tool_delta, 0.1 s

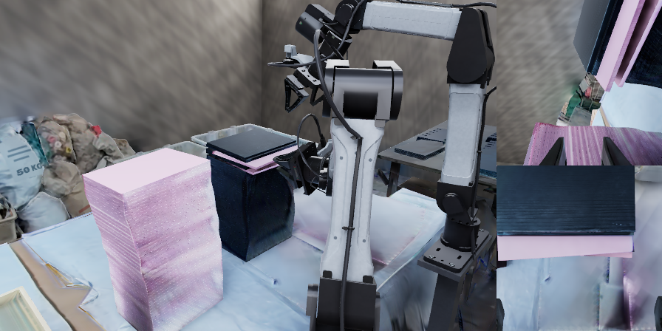R 134 190 972, -36 86 37, 71 -1 71, 98. L 74 305 849, -69 10 71, 29 94 15, 24. Camera 655, 0 34 94, 100 0 0

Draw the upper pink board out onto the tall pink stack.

R520491501499506502500 L533518510505508518492
